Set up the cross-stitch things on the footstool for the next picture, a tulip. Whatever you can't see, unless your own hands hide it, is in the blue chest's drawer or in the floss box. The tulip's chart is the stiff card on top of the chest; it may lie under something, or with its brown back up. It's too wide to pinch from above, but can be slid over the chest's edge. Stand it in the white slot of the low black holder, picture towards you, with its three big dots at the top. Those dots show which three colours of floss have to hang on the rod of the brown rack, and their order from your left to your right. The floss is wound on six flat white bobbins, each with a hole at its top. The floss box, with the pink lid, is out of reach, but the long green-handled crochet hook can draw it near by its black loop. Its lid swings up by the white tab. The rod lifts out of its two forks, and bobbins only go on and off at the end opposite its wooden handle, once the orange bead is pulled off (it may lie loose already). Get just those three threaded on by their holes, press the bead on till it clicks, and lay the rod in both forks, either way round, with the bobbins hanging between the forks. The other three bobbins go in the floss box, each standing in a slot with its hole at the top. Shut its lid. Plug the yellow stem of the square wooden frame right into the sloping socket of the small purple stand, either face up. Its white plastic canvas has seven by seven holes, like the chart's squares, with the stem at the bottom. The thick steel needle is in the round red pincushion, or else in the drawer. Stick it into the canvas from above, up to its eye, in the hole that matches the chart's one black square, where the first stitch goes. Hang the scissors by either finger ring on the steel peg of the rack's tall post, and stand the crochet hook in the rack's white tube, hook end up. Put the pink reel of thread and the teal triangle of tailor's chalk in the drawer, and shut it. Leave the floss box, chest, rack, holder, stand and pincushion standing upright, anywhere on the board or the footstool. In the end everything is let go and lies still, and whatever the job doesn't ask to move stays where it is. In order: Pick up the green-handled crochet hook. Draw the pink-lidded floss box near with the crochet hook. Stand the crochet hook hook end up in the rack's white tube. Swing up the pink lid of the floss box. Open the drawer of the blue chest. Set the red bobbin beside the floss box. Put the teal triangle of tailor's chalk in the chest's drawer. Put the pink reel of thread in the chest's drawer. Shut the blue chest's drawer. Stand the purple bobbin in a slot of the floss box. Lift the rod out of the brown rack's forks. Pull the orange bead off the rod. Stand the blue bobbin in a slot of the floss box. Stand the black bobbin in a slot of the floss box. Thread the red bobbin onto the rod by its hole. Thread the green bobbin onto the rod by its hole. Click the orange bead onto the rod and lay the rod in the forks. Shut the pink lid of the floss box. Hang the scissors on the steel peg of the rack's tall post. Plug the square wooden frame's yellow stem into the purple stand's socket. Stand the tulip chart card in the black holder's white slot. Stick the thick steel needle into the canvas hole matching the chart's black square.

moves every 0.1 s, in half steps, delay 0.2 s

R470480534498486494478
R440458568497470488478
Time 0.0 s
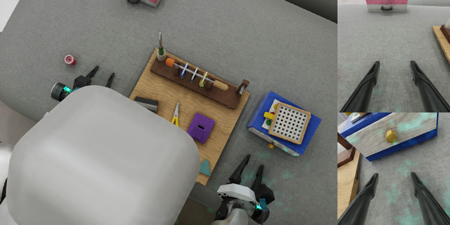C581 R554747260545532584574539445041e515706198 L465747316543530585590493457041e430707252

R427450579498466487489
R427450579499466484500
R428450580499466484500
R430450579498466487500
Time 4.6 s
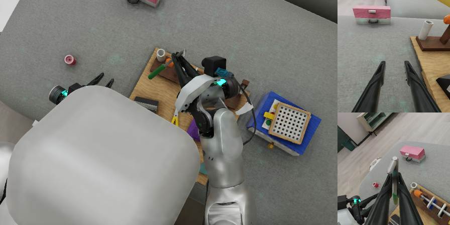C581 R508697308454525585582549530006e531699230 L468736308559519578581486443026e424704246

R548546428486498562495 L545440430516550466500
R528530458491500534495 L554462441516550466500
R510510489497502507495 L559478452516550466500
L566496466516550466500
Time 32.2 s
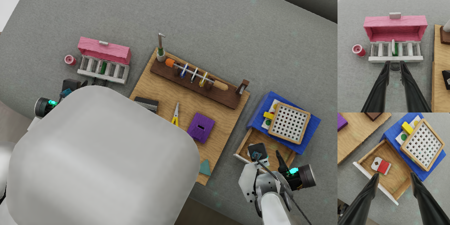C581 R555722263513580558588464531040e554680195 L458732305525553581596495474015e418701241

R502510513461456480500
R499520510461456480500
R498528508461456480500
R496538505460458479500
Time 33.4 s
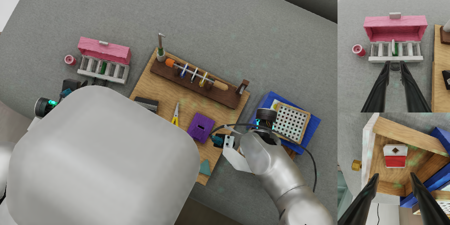C581 R555739265525597498520497598040e556676227 L458732305525553581596495474015e418701241

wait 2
R504516499503502501500
R507530500506502501500
R506530498
R503524498
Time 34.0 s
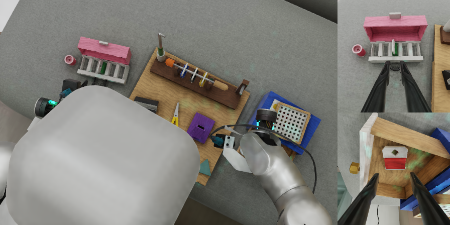C581 R555741265525597499520496598040e555676228 L458732305525553581596495474015e418701241

R502516499e496490519
R502510499e497484521
R505500504501498497460
R499500503500500500460
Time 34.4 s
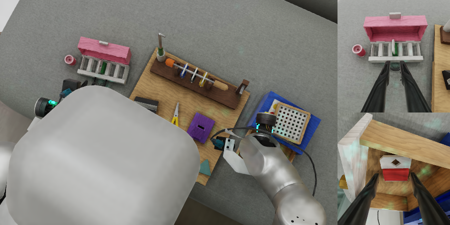C581 R556746264524597500520495598040e554677229 L458732305525553581596495474015e418701241

R499500503500500500474
R501500502500500500474
R501498502500500500474
R498484501
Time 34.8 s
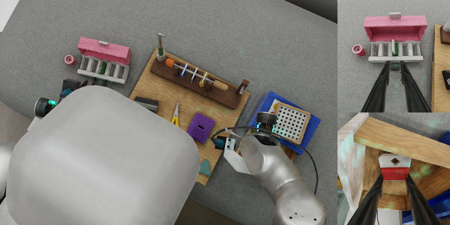C581 R556746264525597500520495598026e554676230 L458732305525553581596495474015e418701241

R500468500
R503450501
R503440501
R502464503e510464501
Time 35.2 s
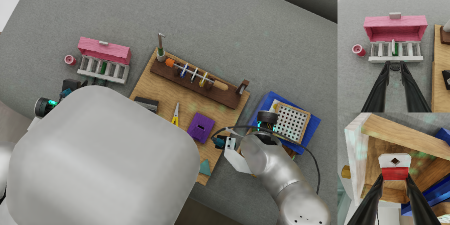C581 R556741264525597499520496598026e556674230 L458732305525553581596495474015e418701241

R502490503e501480509
hold
hold
hold
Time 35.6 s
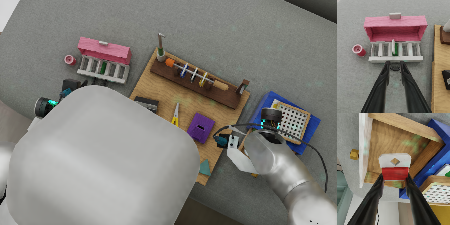C581 R556735264525597499520495598026e558668229 L458732305525553581596495474015e418701241

R466492513519504521490 L540482474511516488500
R432482528536506541490 L578464447522530479500
R424476530538506544490 L590460436522534476500
R424476530538508544490 L590458436522536476500
R424476530538508544490 L591458435522536476500e521504481
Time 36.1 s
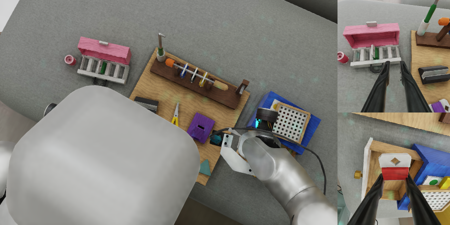C581 R544732270501598520526481595026e559668226 L471726297545537581589488456015e419701238

R426478529538506544490 L590458436524534475500e527508487
R426478529540506546490 L589458435524534475500
R425476528538508544490 L590458436525536476500
R423476529538508544490 L552476463513520487500
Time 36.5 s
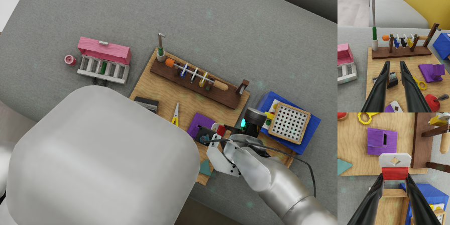C581 R528727277471582549541465584026e559672223 L491717283570512570571484432015e423701236

R422476530538506547490 L513492491
R422476530537506545490
R422476530538506544490
R455488515522502526490
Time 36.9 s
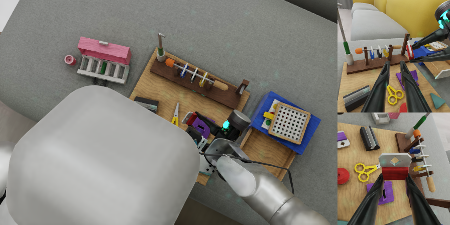C581 R513721283453555569557459571026e556678223 L497714278577504564564484425015e426703236

R488500500503500505490
hold
hold
hold
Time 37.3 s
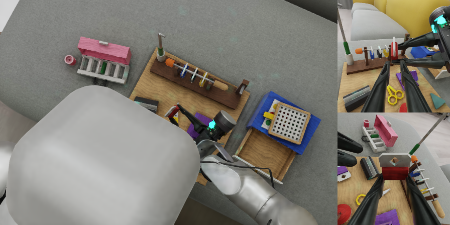C581 R505719286447538576564459565026e553683225 L497714278577504564564484425015e426703236

hold
L510502512
L521504525501500497500
L522502526
L520500520
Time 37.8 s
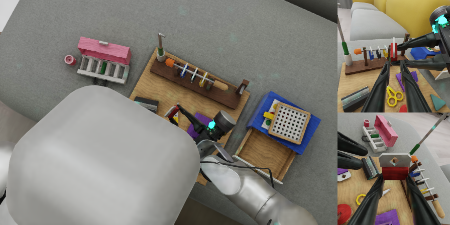C581 R505719286447538576564459565026e553683225 L499714280577504564564484425015e427703237

L513500513
L505500508e500504519
L501500504500500500484e497504517
L500500500501502502484
